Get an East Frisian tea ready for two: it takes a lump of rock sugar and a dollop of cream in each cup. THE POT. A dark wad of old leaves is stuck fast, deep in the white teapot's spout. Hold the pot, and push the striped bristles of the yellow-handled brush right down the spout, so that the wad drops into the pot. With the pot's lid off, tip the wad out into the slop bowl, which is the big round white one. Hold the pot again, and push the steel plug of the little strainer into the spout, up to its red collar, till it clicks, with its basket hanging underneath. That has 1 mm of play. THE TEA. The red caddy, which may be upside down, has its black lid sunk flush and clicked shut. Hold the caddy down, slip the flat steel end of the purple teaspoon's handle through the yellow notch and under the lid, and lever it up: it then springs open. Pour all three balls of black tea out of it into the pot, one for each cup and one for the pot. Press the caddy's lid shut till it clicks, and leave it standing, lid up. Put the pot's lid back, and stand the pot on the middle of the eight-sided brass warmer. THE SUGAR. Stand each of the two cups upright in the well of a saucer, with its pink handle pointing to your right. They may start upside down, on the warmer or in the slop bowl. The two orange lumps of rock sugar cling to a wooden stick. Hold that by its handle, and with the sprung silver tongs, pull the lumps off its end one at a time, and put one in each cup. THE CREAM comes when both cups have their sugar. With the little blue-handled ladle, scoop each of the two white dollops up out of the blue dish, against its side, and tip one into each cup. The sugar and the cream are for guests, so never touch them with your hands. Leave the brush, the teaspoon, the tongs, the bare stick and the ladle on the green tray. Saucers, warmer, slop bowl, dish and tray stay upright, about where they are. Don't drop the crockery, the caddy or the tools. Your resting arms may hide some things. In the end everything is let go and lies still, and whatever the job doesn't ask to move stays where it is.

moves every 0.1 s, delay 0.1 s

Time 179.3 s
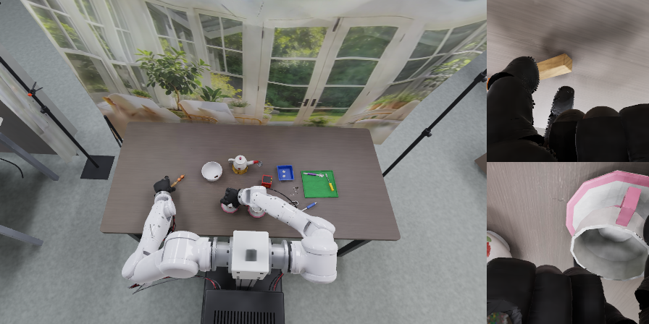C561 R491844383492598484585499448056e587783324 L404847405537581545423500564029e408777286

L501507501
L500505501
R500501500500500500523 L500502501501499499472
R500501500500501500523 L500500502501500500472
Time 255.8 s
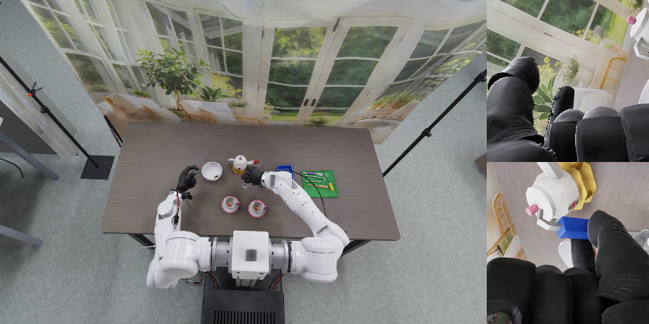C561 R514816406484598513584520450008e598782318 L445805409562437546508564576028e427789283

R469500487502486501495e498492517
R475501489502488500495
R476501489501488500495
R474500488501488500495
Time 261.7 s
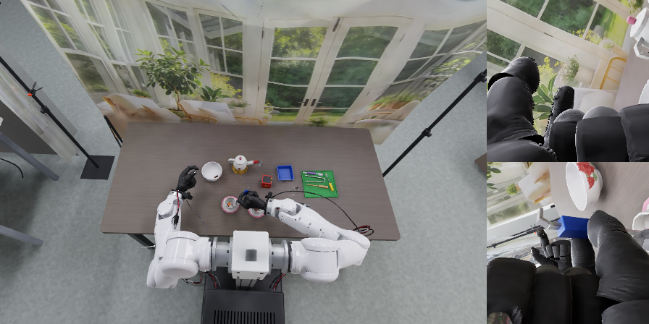C561 R509818381458579545586550493008e616772307 L445805409562437546508564576029e427789283

R535504506491508505495
R533504507492508504495
R533505507492508503495
R535504507491508504495
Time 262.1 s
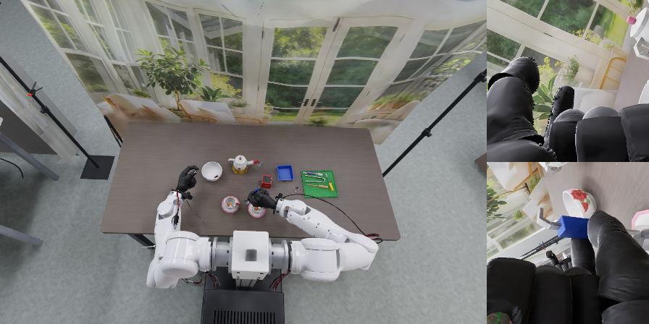C561 R521819383457581539581554477008e621768303 L445805409562437546508564576029e427789283

R533504507492508504495
R534505507492508504495
R536505506490508504495
R534505507491508503495
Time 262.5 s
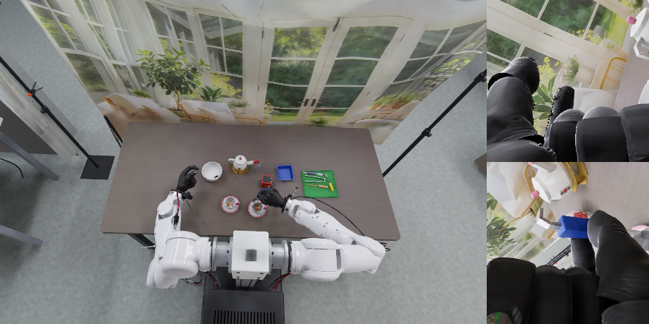C561 R536821386455583532572555458008e625763299 L445805409562437546508564576029e427789283

R533504506492508504495
R535504506491508505495
R534505506492507503495
R534505507492507503495
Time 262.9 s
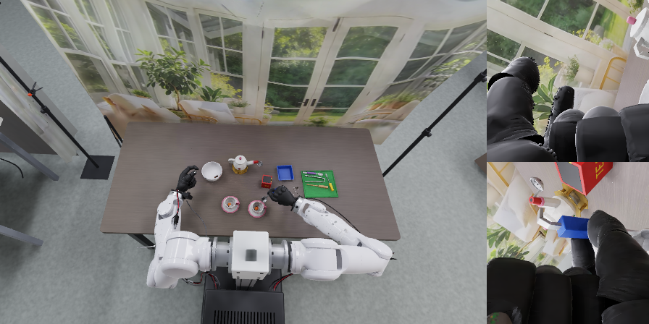C561 R549822388453584527563554444008e628759296 L445805409562437546508564576029e427789283

R535505507490508504495
R534504507492508503495
R533503506492508504495
R535504506490508505495
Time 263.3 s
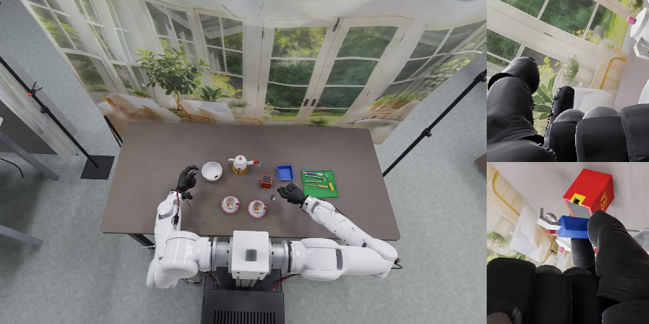C561 R560823390450584522554550432008e630756295 L445805409562437546508564576029e427789283

R534504506492507503495
R534503507492508503495
R536504507490509504495
R534504507492507503495
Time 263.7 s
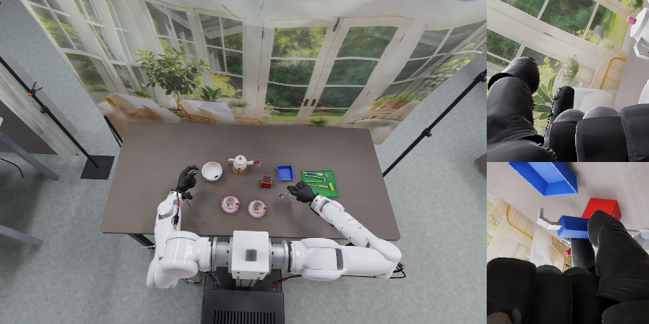C561 R573825392446583516542543420008e632753294 L445805409562437546508564576029e427789283

R534504507492507504495
R536503508491509505495
R534502508492508503495
R534502507492508503495
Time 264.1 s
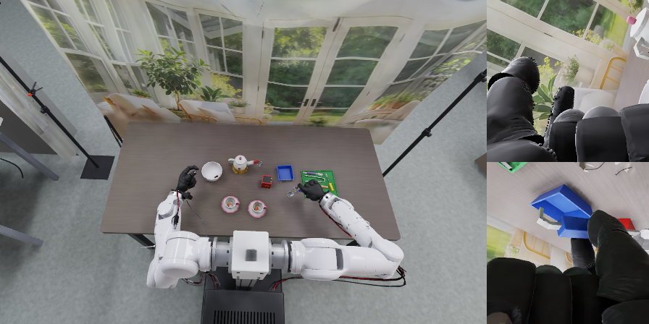C561 R586827394442581511530534411008e632751294 L445805409562437546508564576029e427789283

R536502508491509504495
R534502508492508504495
R534501508492507504495
R536502508491508504495
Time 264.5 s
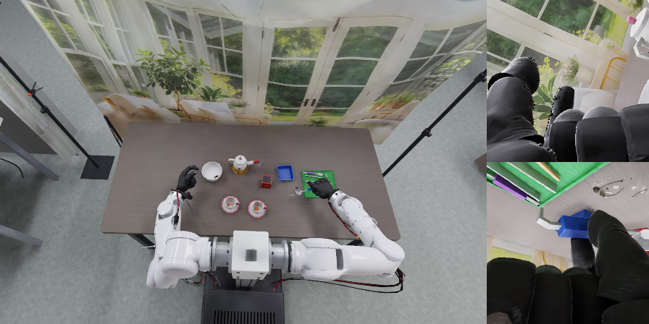C561 R599828396438578507518523404008e633750295 L445805409562437546508564576029e427789283

R533502509492508504495
R530507508492509504495e495512504
R528511508491509505495
R524511506492508505495
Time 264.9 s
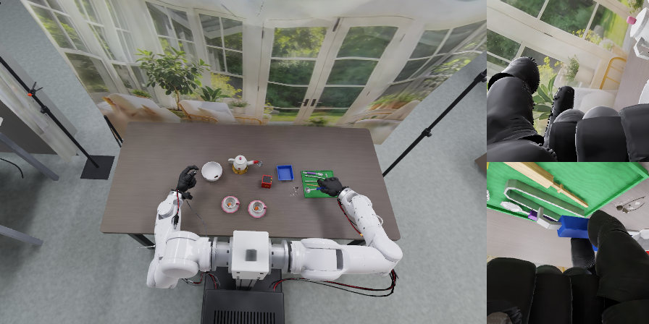C561 R612831398433575504506511401008e631752297 L445805409562437546508564576029e427789283

R516512505495506503495
R509513504497504502495
R504513503497503502495
R503511502498502501495
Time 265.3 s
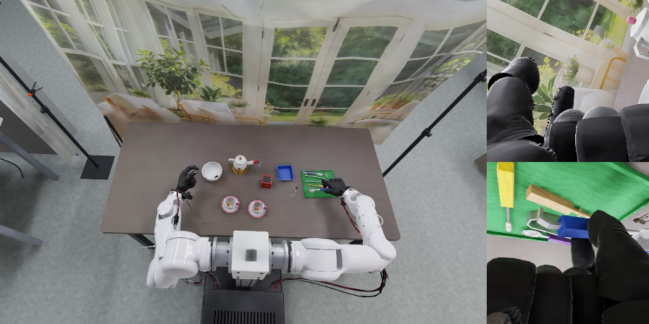C561 R617836400431572503498503400008e629757299 L445805409562437546508564576029e427789283

R503509502499502501495
R503508501498501501495
R502507501498501501495
R502506501499502501495
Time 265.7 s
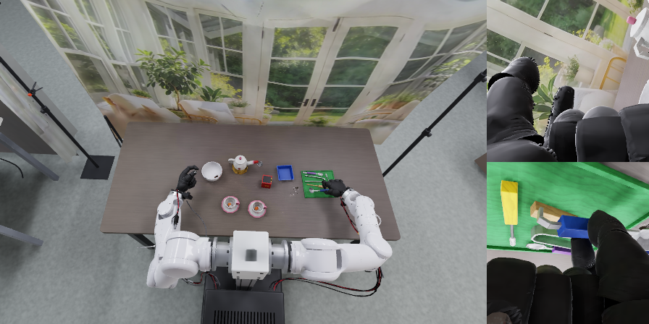C561 R619840400430571503496500400008e627760301 L445805409562437546508564576029e427789283

R502507501
R502505501499501501495
R500502501
hold
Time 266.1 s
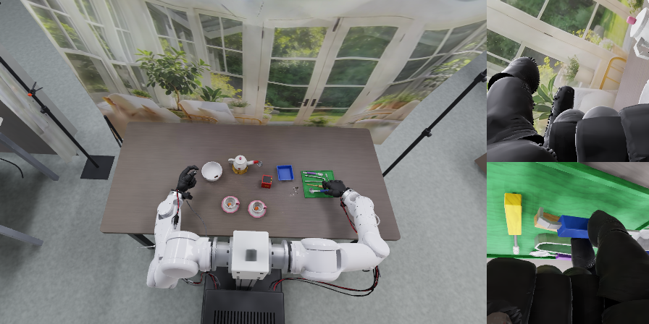C561 R619842400429570503494499400008e626761302 L445805409562437546508564576029e427789283

hold
hold
R500506501499500500495
R500511501
R500512501
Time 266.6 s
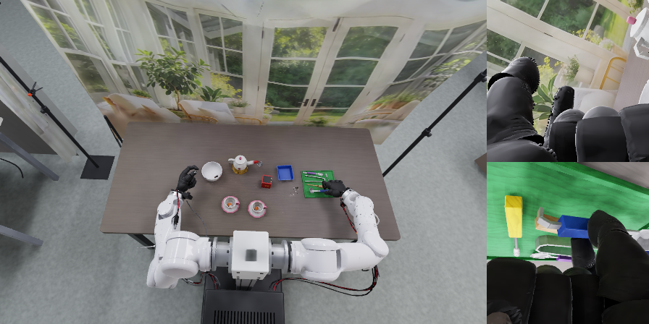C561 R619844400429570503494498400008e625762303 L445805409562437546508564576029e427789283

R500509501
R500505501
R500504500
R500502500
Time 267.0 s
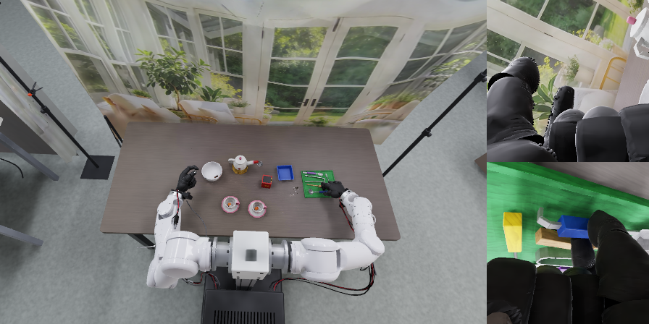C561 R619847400429570503494498400008e623764305 L445805409562437546508564576029e427789283

R500502500
R500500501500499500516
R500500500499499500516
R501500501500500500510
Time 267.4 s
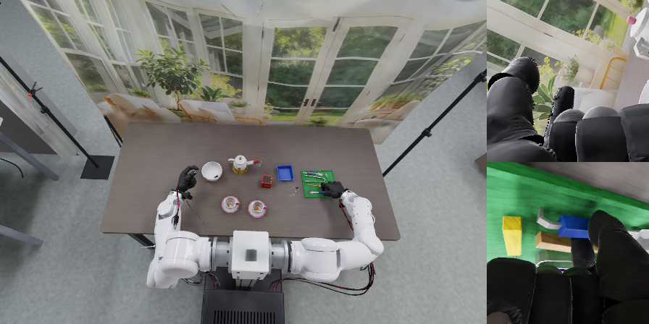C561 R619848400429570502495497400013e623765306 L445805409562437546508564576029e427789283

hold
hold
hold
hold
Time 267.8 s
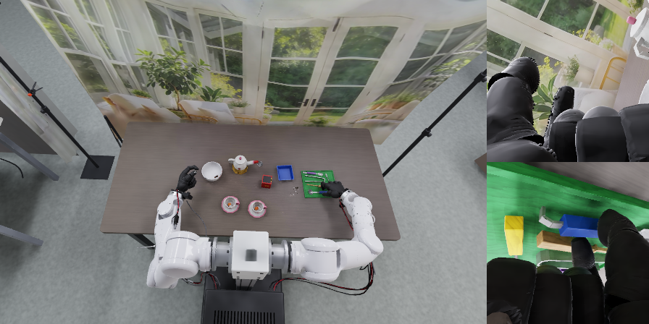C561 R619848401429570502494497400019e624764305 L445805409562437546508564576029e427789283

R504482499500500500540
R508465498500500500540
R523457495500500499520
R531459492
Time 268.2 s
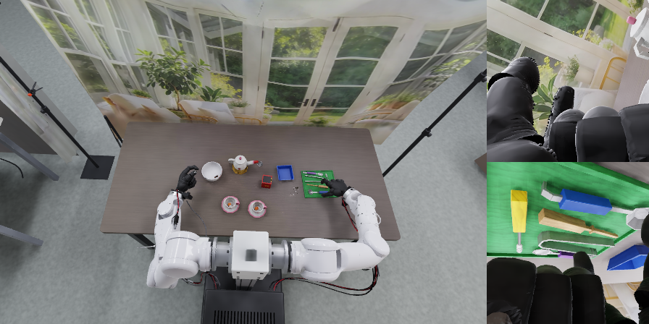C561 R621839400428570502494497400057e627760302 L445805409562437546508564576029e427789283

R536460491
R536460492
R536460492
R536459492
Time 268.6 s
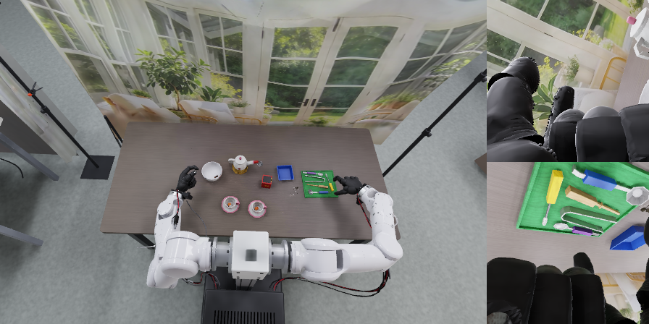C561 R634823396428570501495496400058e632750299 L445805409562437546508564576029e427789283

R524474496
R510491500
hold
hold
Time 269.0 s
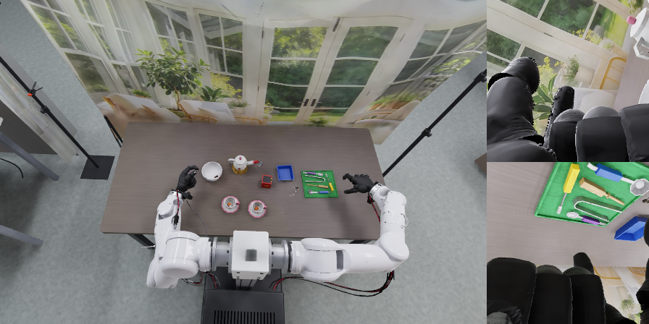C561 R642815395429570502494497400058e634745298 L445805409562437546508564576029e427789283

hold
hold
hold
hold
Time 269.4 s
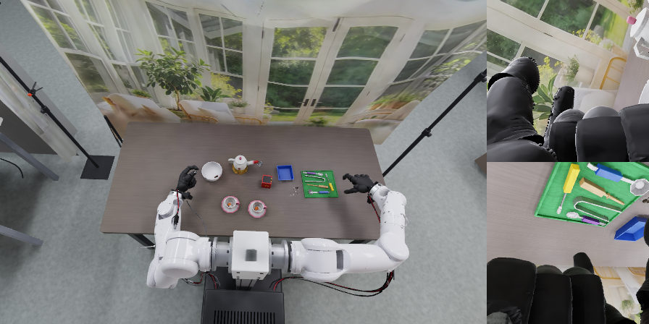C561 R642815395429570502495497400058e634745298 L445805409562437546508564576029e427789283

hold
hold
hold
hold
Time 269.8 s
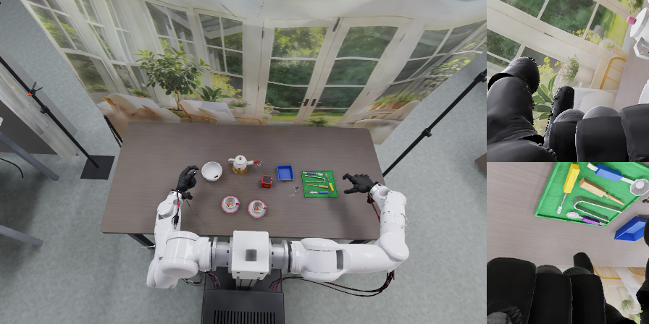C561 R642815395429570502495497400058e634745298 L445805409562437546508564576029e427789283

hold
hold
hold
hold
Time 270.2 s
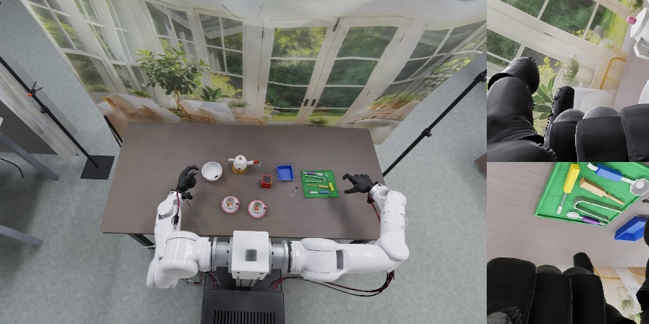C561 R642815395429570502495497400058e634745298 L445805409562437546508564576029e427789283

done
